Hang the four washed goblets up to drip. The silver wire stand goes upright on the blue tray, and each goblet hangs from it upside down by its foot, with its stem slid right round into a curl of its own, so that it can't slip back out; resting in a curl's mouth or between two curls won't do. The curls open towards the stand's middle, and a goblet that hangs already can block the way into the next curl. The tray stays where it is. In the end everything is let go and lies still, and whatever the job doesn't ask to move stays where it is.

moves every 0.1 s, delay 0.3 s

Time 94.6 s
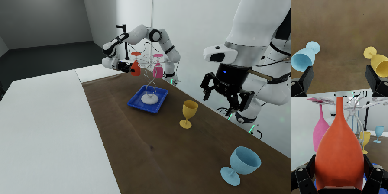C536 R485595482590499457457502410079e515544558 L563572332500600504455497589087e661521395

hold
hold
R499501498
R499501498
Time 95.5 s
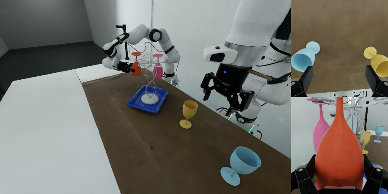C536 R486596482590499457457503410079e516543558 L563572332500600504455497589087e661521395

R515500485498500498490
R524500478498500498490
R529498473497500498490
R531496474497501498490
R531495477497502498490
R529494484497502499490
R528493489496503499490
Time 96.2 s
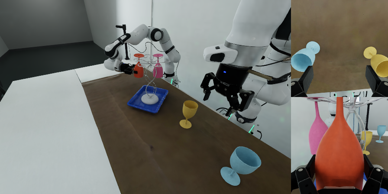C536 R492597476591499458458504409079e518542557 L563572332500600504455497589087e661521395

R526493494496503499490
R526493497496503499490
R523493503496503499490
R520493507495503499490
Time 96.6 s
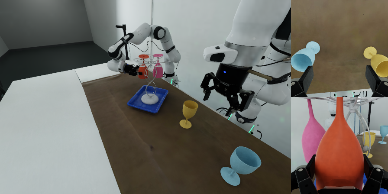C536 R502597472591499459459505409079e523537556 L563572332500600504455497589087e661521395

R515493511495503500490
R511493513495503500490
R506493516496502500490
R502494518496502500490
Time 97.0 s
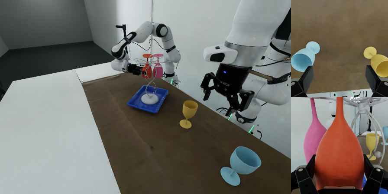C536 R509596474591498459459505409079e527534558 L563572332500600504455497589087e661521395

R499494519496502501490
R498495520496501501490
R497494519496500501490
R496494519496499500490
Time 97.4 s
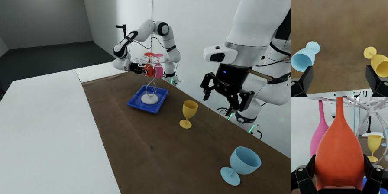C536 R511595477590497457457505410079e530531560 L563572332500600504455497589087e661521395

R497494515496499500490
R495495513496499500490
R494495512496499500490
R494495511496498500490
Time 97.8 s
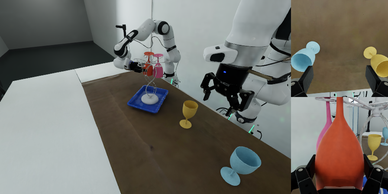C536 R510595481590498456456505410079e531530562 L563572332500600504455497589087e661521395

R492495511496498500490
R490496510496498500490
R490496508496498500490
R491496507496498501490
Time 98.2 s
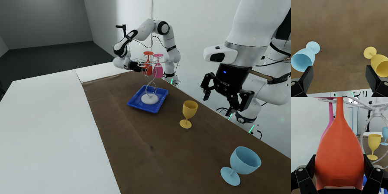C536 R509594483589498455455505411079e531530563 L563572332500600504455497589087e661521395

R493496505496498501490
R493496505496497501490
R494496504496497501490
R494496504496497501490
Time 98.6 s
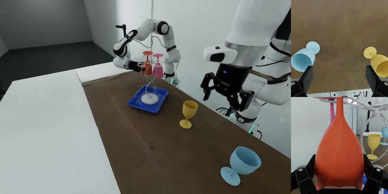C536 R508594484589497455455505411079e531530563 L563572332500600504455497589087e661521395

R494497503497498500490
R494499502
R495502501
R497504500
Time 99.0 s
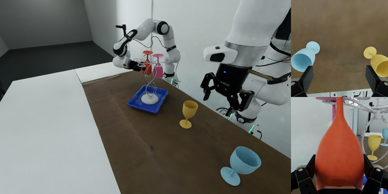C536 R508593484590498456456503410079e530530563 L563572332500600504455497589087e661521395

R498504499
R500503498
hold
R501499499
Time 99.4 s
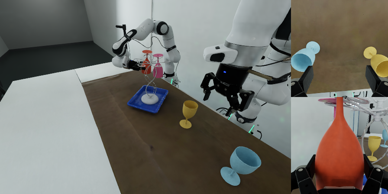C536 R506593485590497457457502410079e529531563 L563572332500600504455497589087e661521395

R502497499
R502497499
R502498499
R502498500
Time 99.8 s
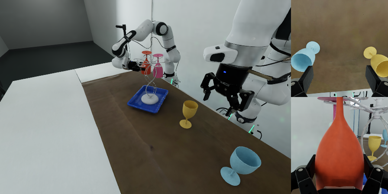C536 R506594485590496457457502410079e528531563 L563572332500600504455497589087e661521395

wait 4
R498499502
R495499503
R492500503
R489501502
R489502500
R489503497
R490504494
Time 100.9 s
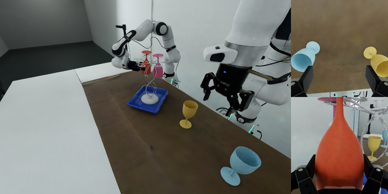C536 R505593485590496457457502410079e528531563 L563572332500600504455497589087e661521395

R491506492
R493507491501499497490
R495507489502499495490
R496508488502499494490
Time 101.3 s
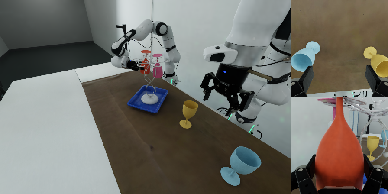C536 R504593485590497456456501410079e528532563 L563572332500600504455497589087e661521395

R497508487501500494490
R498508487501500493490
R499506486501501493490
R500506486501501493490
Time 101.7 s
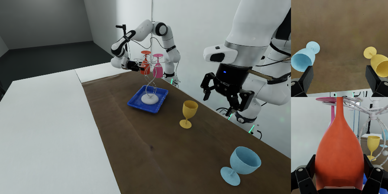C536 R505594484590496457457502410079e527532562 L563572332500600504455497589087e661521395

R501506487501501493490
R501507489500502493490
R500508491500502493490
R499507492500502494490
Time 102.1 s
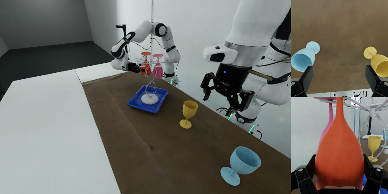C536 R506596482591494458458504409079e526534561 L563572332500600504455497589087e661521395

R498506493500502495490
R498504493500502495490
R498502493500502496490
R498502493500502496490
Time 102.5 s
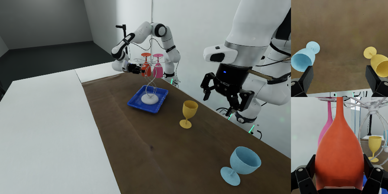C536 R506597482590492458458505409079e525534560 L563572332500600504455497589087e661521395

R498502493500502496490
R499503495500502496490
R499503496501501497490
R500502498
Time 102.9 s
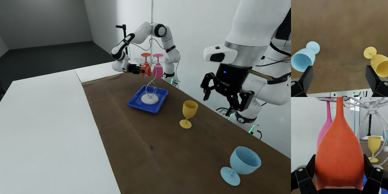C536 R506597481590491457458505410079e524535560 L563572332500600504455497589087e661521395

hold
hold
hold
hold
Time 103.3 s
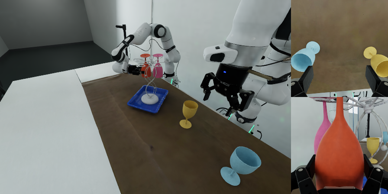C536 R506598480589488456457507410079e523536560 L563572332500600504455497589087e661521395

R499500501500500501514 L501501499502502502500
R499500500500500500508 L503503497504505505500
R499500501500500500508 L507506494507510510500
L511509491509513514500
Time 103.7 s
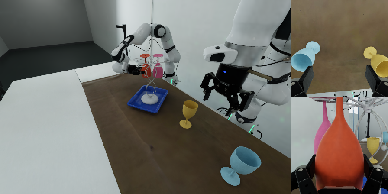C536 R506598480589488457457507410079e523536559 L563572332500600504455497589087e661521395

R492501504 L518514487510515517500
R485502508 L523516487510515519500
R476503512 L527519487510515520500
R469504515 L529521487509515521500
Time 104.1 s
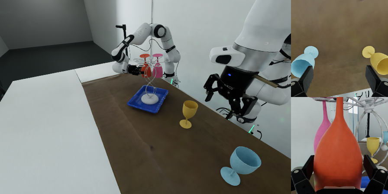C536 R506598480589488456457507410087e523536560 L563574329493599510464488592087e662521395

R460505519 L531522486508515521500
R455506523 L531523486507514522500
R463507520500497500500 L523517491505510517500
R462507521500496500500 L521516492504508516500
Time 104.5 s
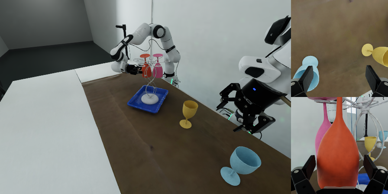C536 R500598482588488454455507411087e522537560 L570579323478595522482474595087e667520395

R461506522500496501500 L519515493503508516500
R459505524500496501500 L519515492503509516500
R455505526500496501500 L523517488503509517500
R452506528500496501500 L525519485504509518500
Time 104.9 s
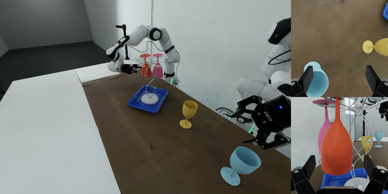C536 R488598488588487453454507412087e515543561 L579586317466588532500466594087e671520394

R456507526500496501500 L523519486504508517500
R463508522500496501500 L525522484504509518500
R470508518500496501500 L525524482504509519500
R479507513500496501500 L520521485503508517500
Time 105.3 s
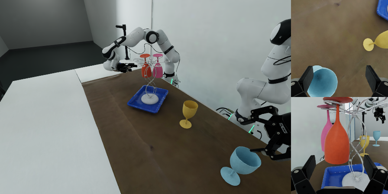C536 R478598493588487453454507412087e509548563 L585590314457582537512464593087e672520393

R487505509500496501500 L522523484503508518500
R493503507500497501500 L523523483503508519500
R496502506 L518519486503507517500
R497501506 L521522483503507518500
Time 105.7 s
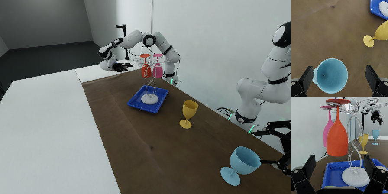C536 R470599497588488454455507411087e504555564 L594597308447572544528465590087e671522387

R497501506 L522523481502507520500
R497502506 L517518483502506517500
R498502504 L519521479501506519500
R498502502 L520523478501507521500
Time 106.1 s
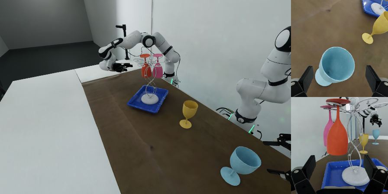C536 R469599497589488455456507411087e503556564 L602604304439562550540469586087e669524380

L514517481501505517500
L515521481501505518500
L515522481501505521500
L514525483500505525500
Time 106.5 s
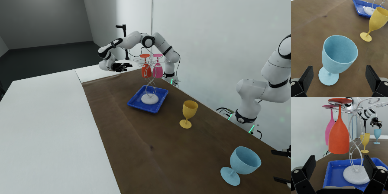C536 R468600499589488456457507410087e502557565 L609611300433550555550476583087e666528371

L515529484500505527500
L506531490500504524500
L497528495500503520500
L490523499500502516500
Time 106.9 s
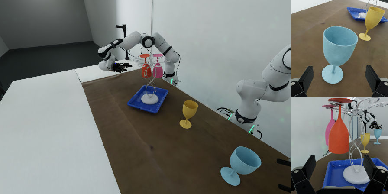C536 R468600498589488456457507410087e502558565 L614618298427535559558487580087e665535360

L489514500499502512500
L489507501499501508500
L491502501499500506500
L492500501500499504500
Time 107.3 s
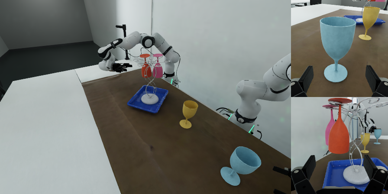C536 R468600498589488456457507410087e502558565 L613627298424523561562496578087e664542352

L492501501500498504500
L491502502500498503500
L490504503500498503500
L490505504500498503500
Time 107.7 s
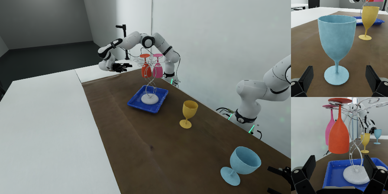C536 R468600498589488456457507410087e502558565 L612628299425522562563498577087e663543351

L491505503499498503500
L493505501499497502500
L494504500499497502500
L495503499499497502500
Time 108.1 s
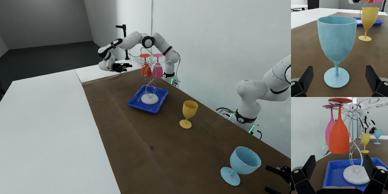C536 R468600498589488456457507410087e502558565 L610628300425521563564498577087e663543351

L495503499499497502500
L495503499499497502500
L496502500
L497501501
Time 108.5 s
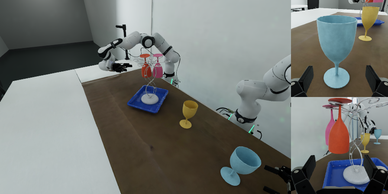C536 R468600498589488456457507410087e502558565 L610629300425521563564498577087e663543351

hold
hold
hold
hold
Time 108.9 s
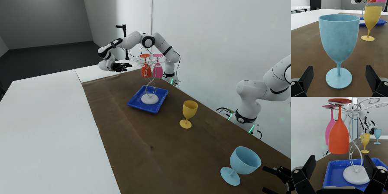C536 R468600498589488456457506410087e502558565 L609630300423520561562499578087e663543351

hold
hold
hold
hold
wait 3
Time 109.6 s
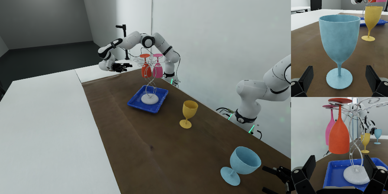C536 R468600499589488456457507410087e502558565 L608629300423520561562500578087e663543351

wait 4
L493502506
L485505512
L476507519
L470507524
L468506526
L469505525
